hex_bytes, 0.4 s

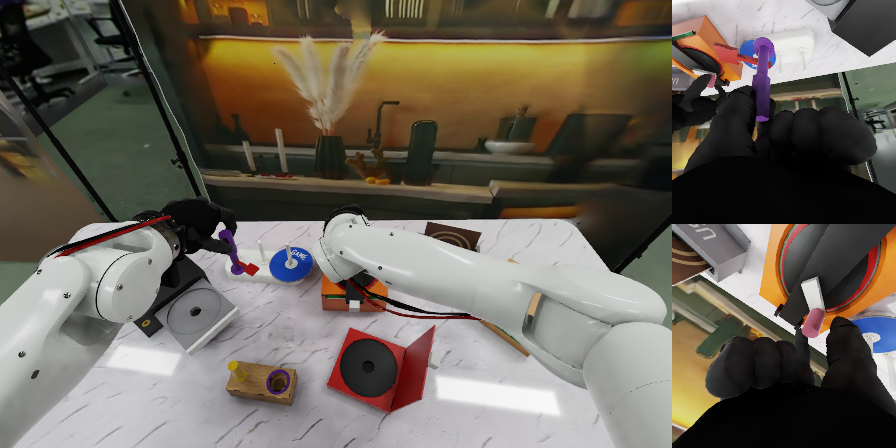R 4 566 486, -25 97 7, -26 0 -97, 37, tips -7 -121 195, -1 -180 196, 10 -130 121, 20 -128 110, 29 -125 98. L -209 434 394, 43 89 14, -29 -1 96, 18, tips -36 142 181, -36 180 182, -16 137 116, -2 136 108, 9 134 100. Camera 702, -2 71 71, 100 2 0

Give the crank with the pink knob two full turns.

8047ED7E4806805800B9D8447BA7E58288317EA800800800800800800800800800800800800800800800FFF800800800800800800800800800800800800800800800
